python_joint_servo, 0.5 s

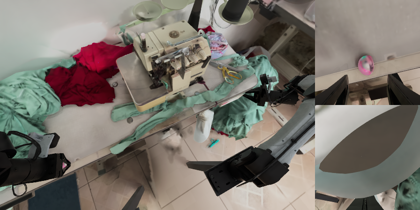R joints -72 162 109 -81 -57 -109, 244 -517 -75, 67 63 -40, 45 -77 -46, 0. L joints 19 96 57 -50 2 34, 268 318 42, 3 -2 -100, -26 -97 1, 51. Camera 141 6 548, 34 -15 -93, -42 -91 -1
right.servo_j([-1.251, 2.829, 1.899, -1.406, -0.988, -1.907])
right.gripper.move(0.000)
left.servo_j([0.337, 1.677, 0.999, -0.872, 0.030, 0.595])
left.gripper.move(0.051)

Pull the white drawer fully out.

right.servo_j([-1.187, 2.820, 1.800, -1.453, -0.968, -1.840])
left.servo_j([0.329, 1.732, 0.921, -0.723, 0.028, 0.578])
left.gripper.move(0.050)
